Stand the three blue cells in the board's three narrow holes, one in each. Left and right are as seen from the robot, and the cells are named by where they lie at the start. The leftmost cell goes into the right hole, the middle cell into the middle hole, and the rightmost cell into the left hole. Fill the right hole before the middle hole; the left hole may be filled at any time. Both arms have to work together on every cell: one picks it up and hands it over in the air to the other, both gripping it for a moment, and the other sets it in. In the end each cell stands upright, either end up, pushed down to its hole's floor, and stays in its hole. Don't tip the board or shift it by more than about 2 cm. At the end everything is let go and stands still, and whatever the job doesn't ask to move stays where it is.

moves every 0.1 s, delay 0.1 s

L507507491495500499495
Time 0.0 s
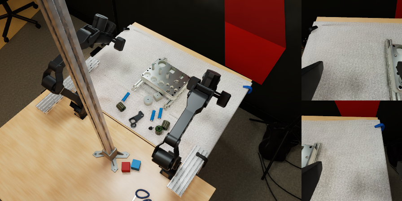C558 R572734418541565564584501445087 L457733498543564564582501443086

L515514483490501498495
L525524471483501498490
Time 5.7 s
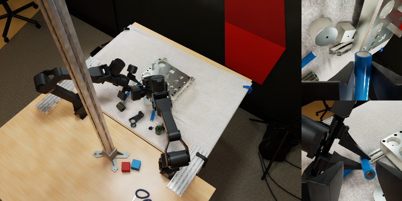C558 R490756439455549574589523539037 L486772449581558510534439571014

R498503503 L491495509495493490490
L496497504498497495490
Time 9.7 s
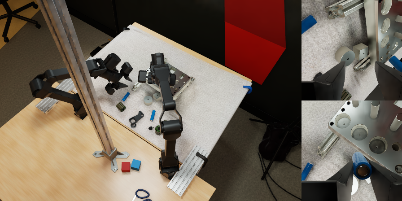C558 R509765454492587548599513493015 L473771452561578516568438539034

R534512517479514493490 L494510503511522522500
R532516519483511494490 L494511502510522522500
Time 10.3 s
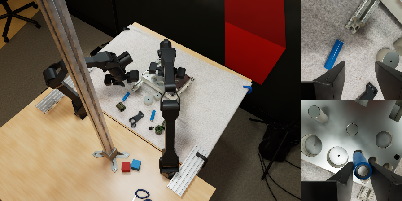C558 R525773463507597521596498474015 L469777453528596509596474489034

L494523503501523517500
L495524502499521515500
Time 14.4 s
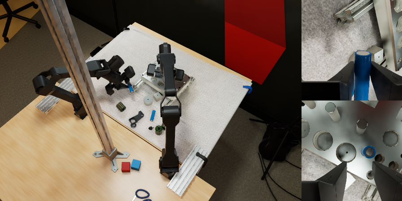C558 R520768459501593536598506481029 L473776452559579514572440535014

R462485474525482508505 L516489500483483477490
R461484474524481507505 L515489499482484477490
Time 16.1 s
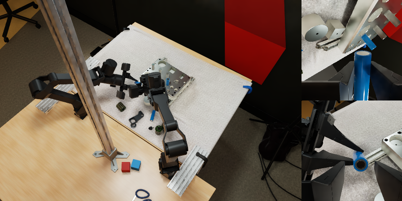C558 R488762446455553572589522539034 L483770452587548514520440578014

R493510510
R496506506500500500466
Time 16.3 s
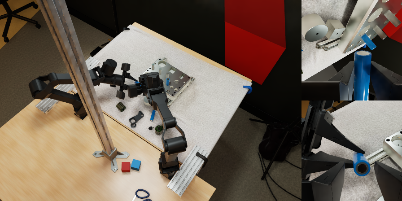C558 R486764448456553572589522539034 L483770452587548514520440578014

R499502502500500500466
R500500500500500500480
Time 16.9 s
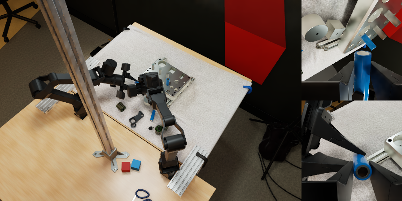C558 R486765449455553572589522539015 L483770452587548514520440578014

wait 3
L500500500500500500520
L500500500500500500520
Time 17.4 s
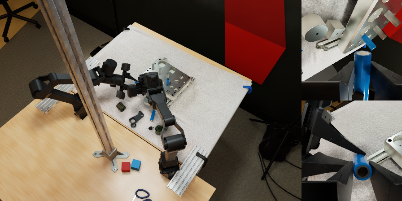C558 R486765449455553572589522539015 L483770452587548514520440578015

L500500500500500500519
hold
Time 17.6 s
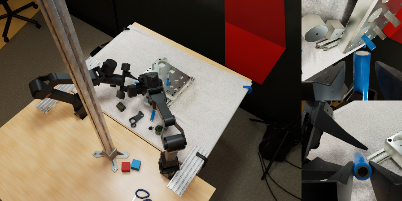C558 R485765449455553572589522539015 L483770452587548514520440578035

hold
hold
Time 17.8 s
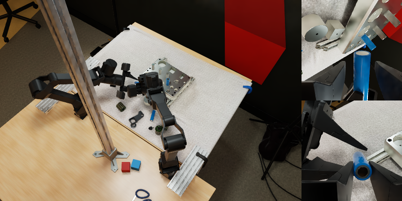C558 R486765449455553572589522539015 L483770452587548514520440578034

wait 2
R507491493499501500490 L489494497501499501500
R514482487498502499490 L479489495501498502500
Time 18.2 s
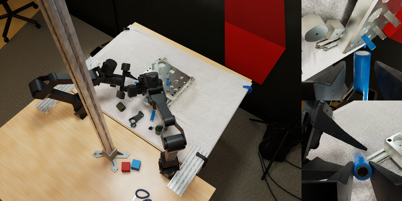C558 R486765448456553572589522539015 L483770452587548515520440578034

R528486492490510497490 L486493491504502508500
R538497499482516494490 L499500489506507513500
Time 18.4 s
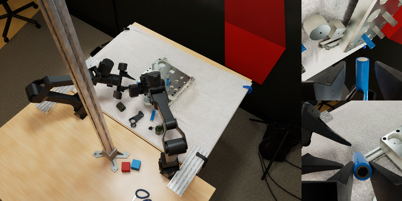C558 R490761446458556571591523535015 L479768450585550515521440577034

R546504503477520492490 L507503486508511516500
R548506503476521493490 L509505487508512517500
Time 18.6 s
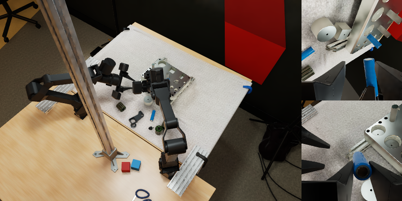C558 R498761446470567567595522521015 L479768448581557513532439572034

R548507503475521493490 L512505485508514517500
R549507503475521493490 L513506485508515518500
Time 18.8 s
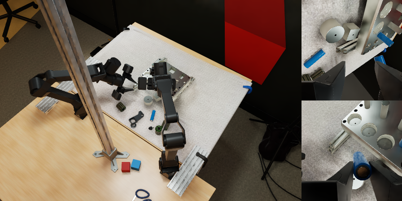C558 R508763446483580558598519503015 L481769445575566509545440566034

R548506503475521493490 L514507485508516519500
R548507503474521494490 L515508484509516519500
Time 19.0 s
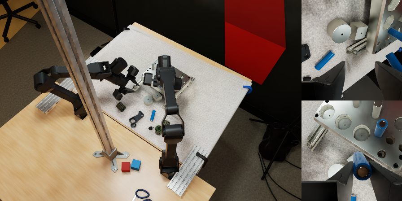C558 R517764447495589545598512487015 L484770442566575505560443557034

R544514508478516496490 L516509483509519520500
R540519512483512497490 L517509482509521521500
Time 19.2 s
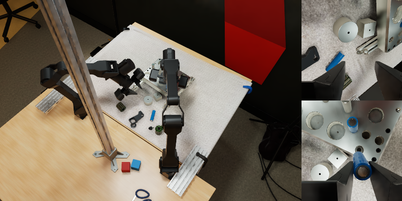C558 R527766448504596529596504471015 L487771439556583503573449545034

R527521513492506498490 L518511481509523522500
R515519512498502499490 L518513480508523521500
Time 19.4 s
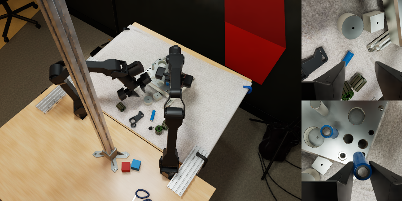C558 R534770450507598518593499464015 L491773435543590499586459530034

R505511508 L518518480507523521500
R502503503 L519521480507524521500
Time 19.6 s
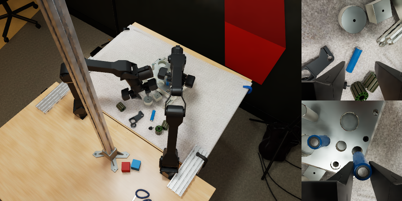C558 R536774452508598517593498464015 L495776431529596498595471513034

L518525481506522519500
L517526482504520517500
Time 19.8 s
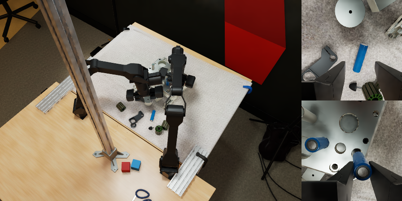C558 R537774453508598517593498464015 L498781427515599499599485496034

L513522487503514512500
L509516491502509508500
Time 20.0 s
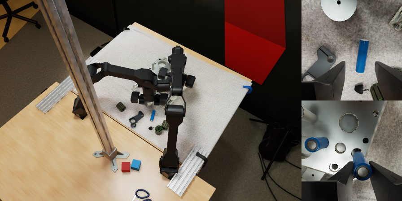C558 R537774453508598517593498464015 L502786423504600500598496483034

L504507496501505504500
L501502499
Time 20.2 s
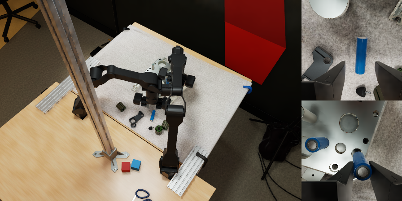C558 R537774453508598517593498464015 L503789422499600501597501478034

hold
hold
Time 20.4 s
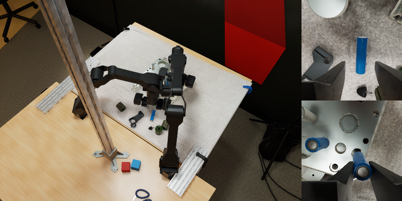C558 R537774453508598517593498464015 L503789422498600501597502477034

hold
R500503502 L504512502
R501506503500500501490 L507524504500501499500
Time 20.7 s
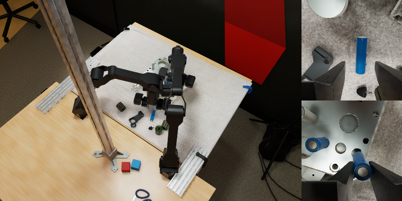C558 R537774453508598517593499464015 L503789422498600501597502477034

R501508502 L505531503
R500508501 L503530501
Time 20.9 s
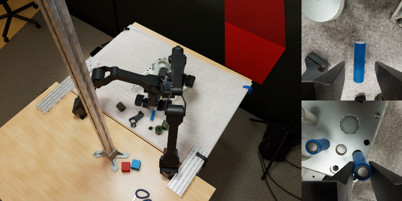C558 R537775453508598518593499464015 L505795423499600501597501476034

R500508500 L501522500
R500507500 L500514500
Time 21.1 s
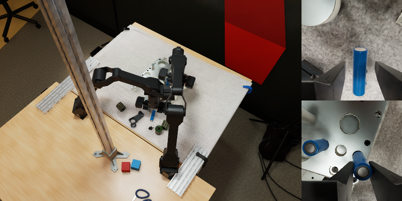C558 R537777453507598518593500464015 L505800423499600501597501476034

R500505500 L501505501500500500466
L500502500500500500466
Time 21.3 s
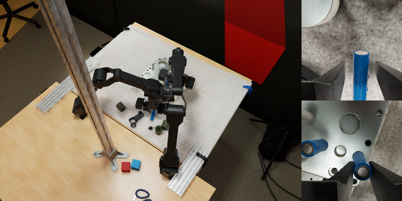C558 R537778453507598517593500464015 L505802423499600501597501476027

L500500500500500500481
L500501500500500500486
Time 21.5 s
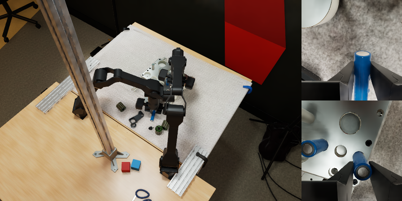C558 R537778453507598517593500464015 L505803423499600501597501476014

L500500500500500500486
L500500500500500500486
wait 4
R500503500 L499487500
R501507500 L500474500
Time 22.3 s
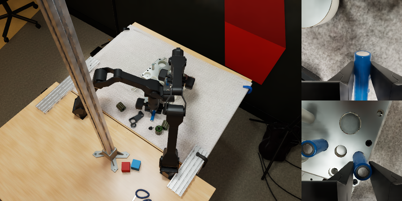C558 R537779453507598517593500464015 L505802423499600501597501476014

R500507500 L491463503498493492490
R500506499 L481459507496485485490
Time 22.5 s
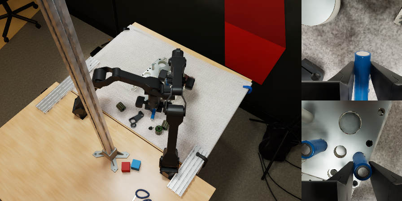C558 R537780453507598517593500464015 L504796423500600501597500477014

R500503500500500500514 L478464511494479480490
R500501500500500500514 L478470514493477479490
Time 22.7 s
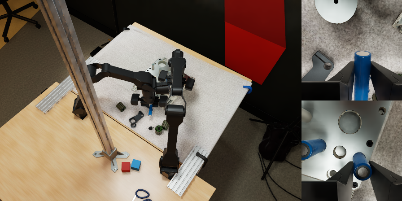C558 R537781453507598518593500464015 L500788425512599499599488489014

R500500500500500500514 L481478517491476479490
L484482519490476478490
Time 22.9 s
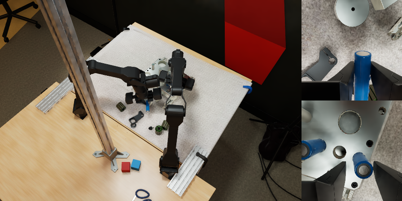C558 R537781453507598518593500464030 L496783428527596498596473506014

R500488500 L486486521490477479490
R500476500 L488488522490477479490
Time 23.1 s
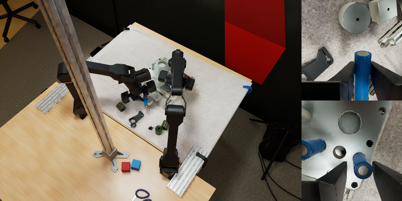C558 R537780453507598518593500464029 L493779432542591498588460524014

R488468498507496501500 L489489523489478478490
R477469493514492502500 L489490524488478478490
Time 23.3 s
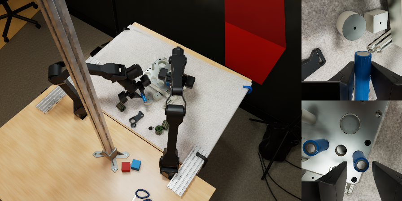C558 R536775453507598519593500464029 L490777437555584500576450540014

R465476491522488503500 L488489524488480478490
R460482489525486504500 L488489524488480477490
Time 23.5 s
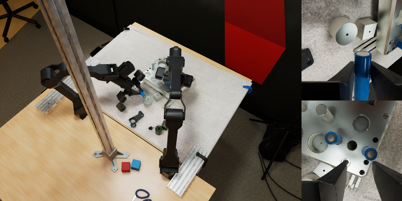C558 R531769452504595530595505471029 L488775442567574503561443555014

R458487488526484504500 L489490522489483478490
R458486487526483504500 L491491520490485480490
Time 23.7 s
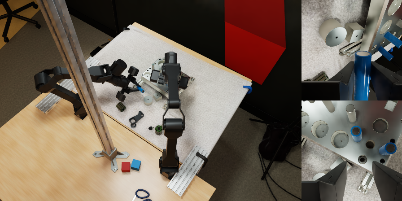C558 R522766450497588547598513482029 L486773446577563508542439567014

R458486487525483505505 L493493515492490486490
R458486487525482506505 L495494510494493490490
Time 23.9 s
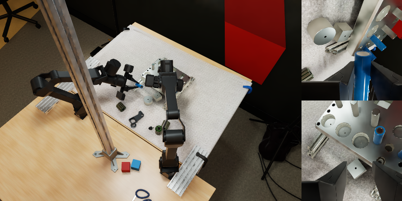C558 R514763447488578561598518496030 L484772450584553512527440575014

R458486488525482506505 L497496505497497495490
R459486487525482506500
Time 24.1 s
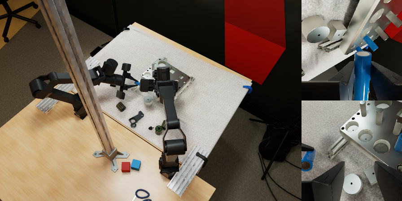C558 R506761445476566571597522512034 L483771452586549514521441578014

R462490491521484506500
R465495496518486506500
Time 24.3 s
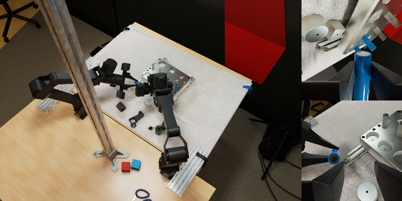C558 R497758443464552578593523527034 L483770452586548514520441578014

R476505504510492503500
R486510510504497501500
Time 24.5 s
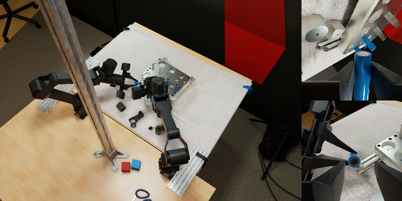C558 R491758442456542579590523538034 L483770452586548514520441578014

R495508508
R498503503
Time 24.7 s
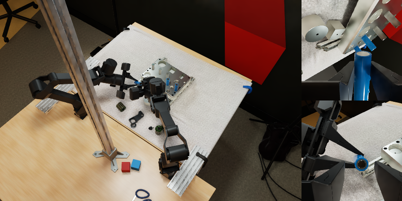C558 R489760444455541579589522540034 L483770452586548514520441578014

hold
hold
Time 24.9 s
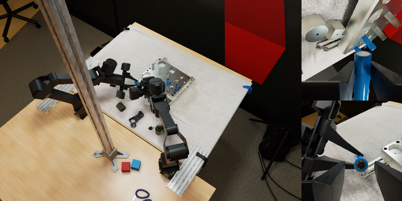C558 R488760445455541579589522540034 L483770452586548514520441578014

hold
R498505506
R495510511
R493511512
